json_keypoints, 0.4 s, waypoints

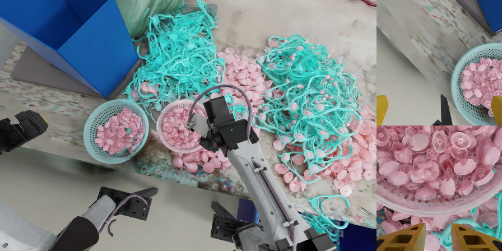R 304 -38 129, 16 18 -97, 93 -35 9, 21. L 160 450 310, 33 32 -89, 72 -69 1, 94. Camera 151 3 752, 27 6 -96, 22 -98 0
{"right": {"points": [285.1, -59.7, 245.8, 284.7, -31.1, 127.5, 323.3, -45.8, 131.0]}, "left": {"points": [120.3, 411.5, 416.1, 200.8, 411.0, 310.5, 118.7, 490.0, 308.9]}}

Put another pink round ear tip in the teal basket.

{"right": {"points": [233.1, -228.3, 235.9, 244.6, -180.7, 124.5, 280.8, -198.9, 127.9]}, "left": {"points": [120.4, 411.4, 416.1, 200.9, 410.8, 310.5, 118.9, 489.9, 308.9]}}
